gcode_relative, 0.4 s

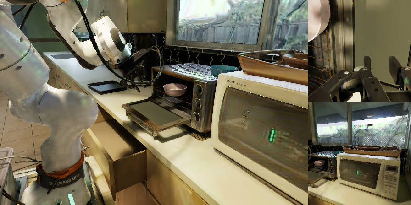R 370 255 433, 51 7 -86, -85 -9 -51, 31. Camera 20 -596 685, 42 84 -34, 90 -44 0

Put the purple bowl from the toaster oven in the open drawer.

G91 G1 X35.8 Y-22.7 Z19.6 A-0.3 B1.7 C-0.1 S31.1
